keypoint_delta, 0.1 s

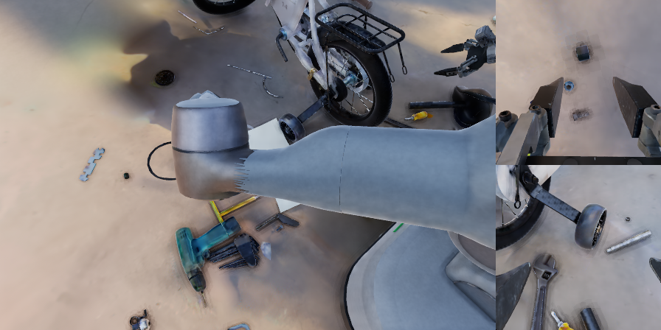R 589 739 733, -71 61 36, 46 2 89, 101. L -132 885 459, -12 99 9, 63 1 78, 44. Camera 956, 0 89 45, 100 0 0

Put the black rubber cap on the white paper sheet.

L491495503496500496506501500
